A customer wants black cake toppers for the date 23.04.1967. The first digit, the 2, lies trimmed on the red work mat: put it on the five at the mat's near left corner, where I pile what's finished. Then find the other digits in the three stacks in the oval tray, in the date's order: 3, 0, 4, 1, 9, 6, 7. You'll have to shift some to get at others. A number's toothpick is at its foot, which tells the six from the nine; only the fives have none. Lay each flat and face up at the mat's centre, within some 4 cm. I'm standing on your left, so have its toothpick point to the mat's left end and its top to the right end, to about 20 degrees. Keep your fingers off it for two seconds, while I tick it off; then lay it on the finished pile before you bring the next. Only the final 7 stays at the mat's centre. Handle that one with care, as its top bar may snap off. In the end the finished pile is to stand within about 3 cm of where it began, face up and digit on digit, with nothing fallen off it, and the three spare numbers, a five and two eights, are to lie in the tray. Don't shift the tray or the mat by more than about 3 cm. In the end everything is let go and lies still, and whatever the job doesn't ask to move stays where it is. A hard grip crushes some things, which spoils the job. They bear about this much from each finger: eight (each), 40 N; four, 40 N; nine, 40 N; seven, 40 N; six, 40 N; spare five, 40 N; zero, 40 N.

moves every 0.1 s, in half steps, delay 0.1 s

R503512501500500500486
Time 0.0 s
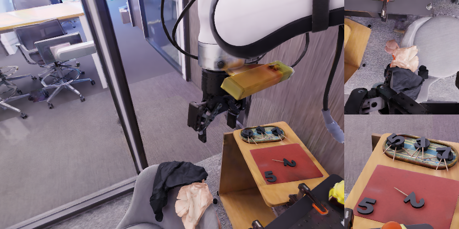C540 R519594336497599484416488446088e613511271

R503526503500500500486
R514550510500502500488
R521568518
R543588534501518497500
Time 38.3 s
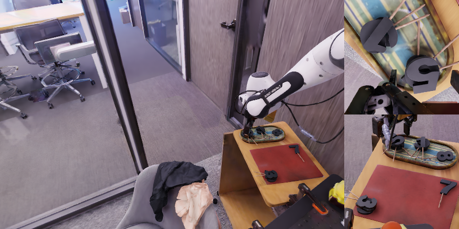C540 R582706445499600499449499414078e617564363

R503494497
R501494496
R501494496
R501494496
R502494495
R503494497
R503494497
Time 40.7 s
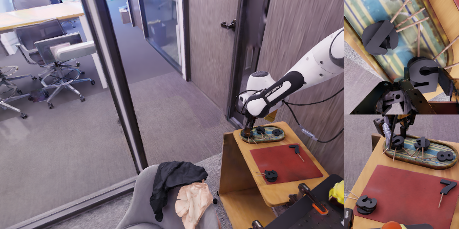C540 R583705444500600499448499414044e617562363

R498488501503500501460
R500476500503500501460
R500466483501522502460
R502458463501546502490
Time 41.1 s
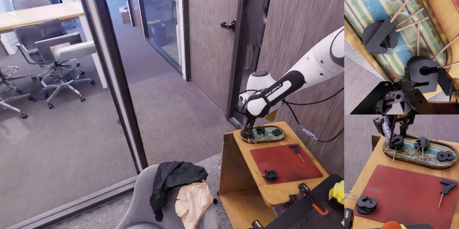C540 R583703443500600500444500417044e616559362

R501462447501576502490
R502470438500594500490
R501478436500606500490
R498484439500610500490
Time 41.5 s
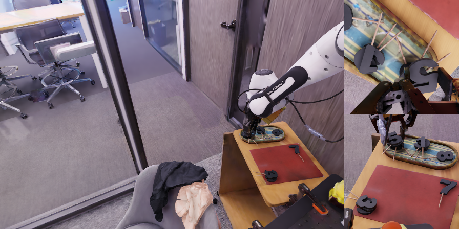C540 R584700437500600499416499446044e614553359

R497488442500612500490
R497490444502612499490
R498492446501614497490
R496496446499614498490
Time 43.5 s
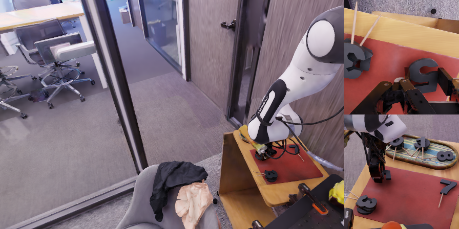C540 R586708407500600500470500595044e593545354

R487518513
R491516510
R496512508
R499506504
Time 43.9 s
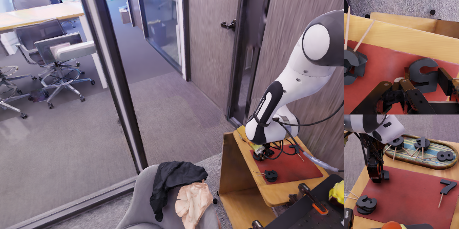C540 R584711408500600500470500595044e592547355

hold
R503496501
R503496501
R502496499500498500533
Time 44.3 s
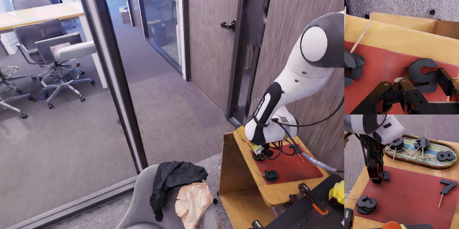C540 R584711409500600500470500595044e592547355

R501498497500498500533
R501486497500498500533
R501476497500498500525
R499458511500492500515
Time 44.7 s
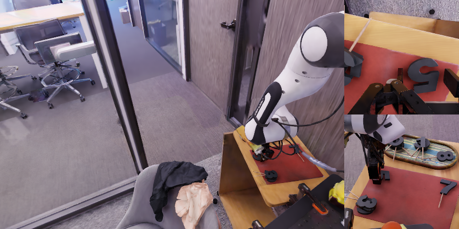C540 R584710409500600500469500595074e592547355

R498440524500486500506
R496432550498458501500
R496430567496432499500
R498444581495412498500
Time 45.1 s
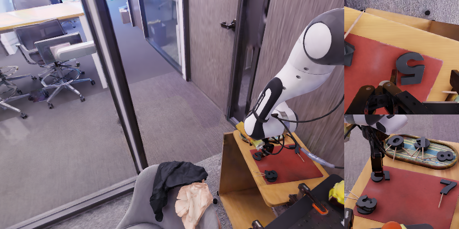C540 R583704416500600502454498589077e593545354

R501458589495402498500
R502476592493396498500
R501492595493394498500
R500516597493402498500
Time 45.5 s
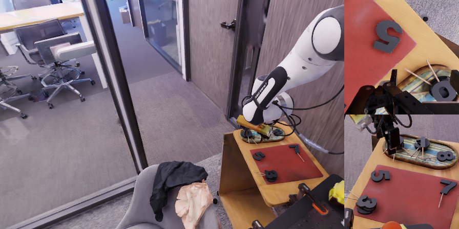C540 R582698430500600502416499554077e598546355

R498534598496410499500
R500548578496438499500
R501554559496462499500
R503550533495482498500
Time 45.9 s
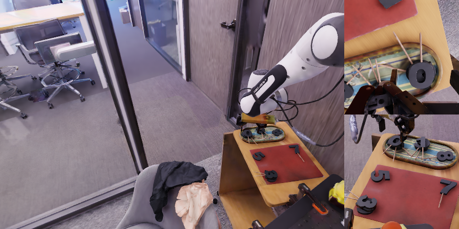C540 R581703443499600502402499520077e601555360

R502542518495490498500
R503526508495494498500
R504512505495496498500
R505502502
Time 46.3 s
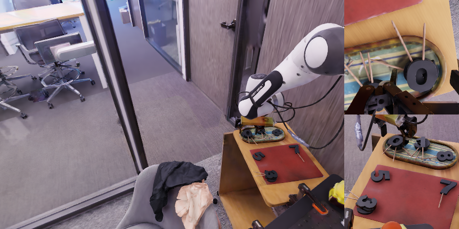C540 R581708444499600501402498519077e602560363

R506496500
R506496498
R508496497
R506498498
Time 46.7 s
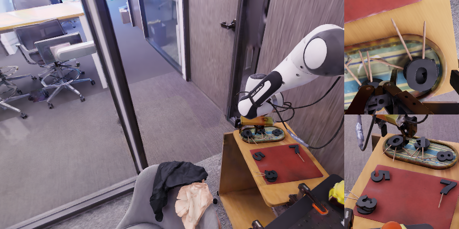C540 R581707444500600500402499517077e602560363

R506498498
hold
hold
hold
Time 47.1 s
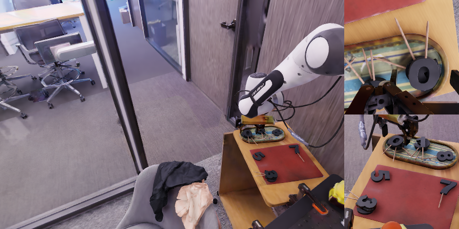C540 R582707444500600499401500517077e603560363

hold
hold
hold
hold
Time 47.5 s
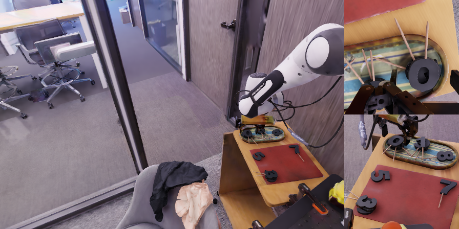C540 R582707444500600499401500517077e603560363

hold
R500500500502500499460
R500500500502500499460
R500500500502500499460
R498500501500502500460
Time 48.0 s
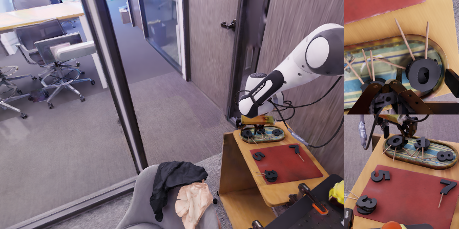C540 R582707444500600499401500517049e603560363

R498500501500502500460
R498500501500500500460
R500490500500500500460
R501478497500500500460
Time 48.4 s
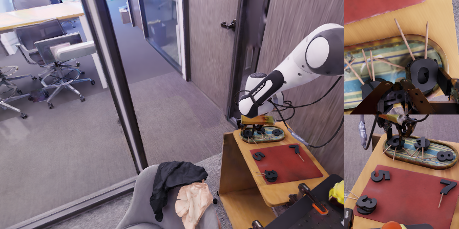C540 R582707444500600499401500517042e603560363

R512466481500508500460
R526456464500516500490
R546452431500542500490
R562452404500564500490
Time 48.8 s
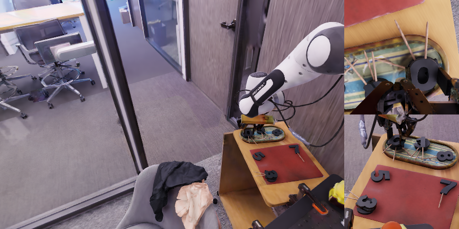C540 R584705443501600499403501525042e603557362

R574456383503584501490
R578462371503598501490
R578468365503604501490
R576472366502608499490
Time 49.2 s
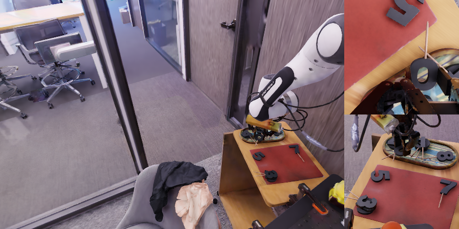C540 R595704428500600499424501565042e604549357

R576480364502610499490
R576486366504610499490
R571496374504594499490
R568504384504578499490
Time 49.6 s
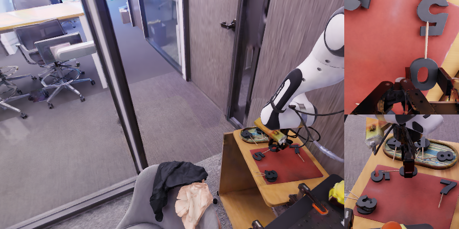C540 R608706408500600498473502596042e605543354

R550512413504552499490
R536516439504530501490
R522516465504516501490
R511518483504508501490
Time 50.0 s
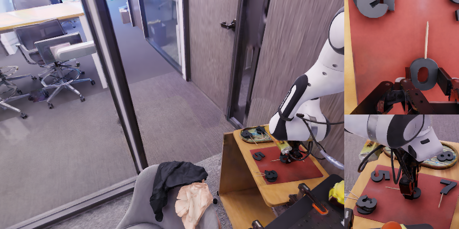C540 R613709399500600498489502599042e606543354

R504512494504506501490
R501508497504504501490
hold
hold
